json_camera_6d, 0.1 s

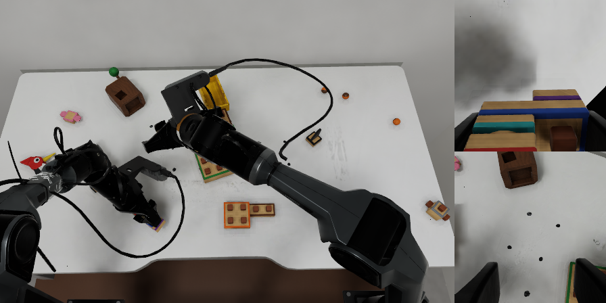R -113 -59 715, -43 -21 88, 84 -45 30, 45. L -189 150 808, 38 61 69, 74 25 -62, 63. Camera 850, -1 -44 -90
{"right": {"position": [-0.113, -0.059, 0.715], "rotation": [-0.330, -0.869, -0.369, 0.841, -0.448, 0.302], "gripper": 0.045}, "left": {"position": [-0.189, 0.150, 0.808], "rotation": [0.556, -0.749, 0.361, 0.741, 0.251, -0.623], "gripper": 0.063}}

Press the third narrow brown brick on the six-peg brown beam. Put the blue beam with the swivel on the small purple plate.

{"right": {"position": [-0.113, -0.059, 0.715], "rotation": [-0.331, -0.868, -0.370, 0.841, -0.450, 0.302], "gripper": 0.045}, "left": {"position": [-0.186, 0.156, 0.819], "rotation": [0.556, -0.748, 0.362, 0.736, 0.240, -0.633], "gripper": 0.022}}
